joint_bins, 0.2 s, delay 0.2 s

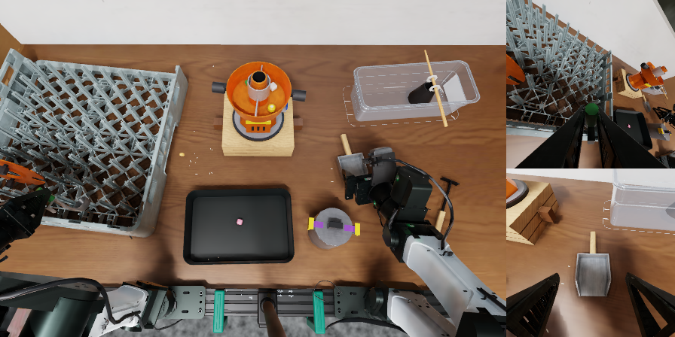R joints -2 70 17 14 -12 -9, 313 -236 69, 77 16 -62, 20 -98 0, 89. L joints 73 89 72 -79 59 61, 208 453 216, 81 -29 -52, 3 -86 51, 14. Camera 64 35 789, 33 1 -94, 1 -100 0

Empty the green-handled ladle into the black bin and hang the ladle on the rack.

128 128 128 128 128 128 255 132 136 134 132 134 140 0
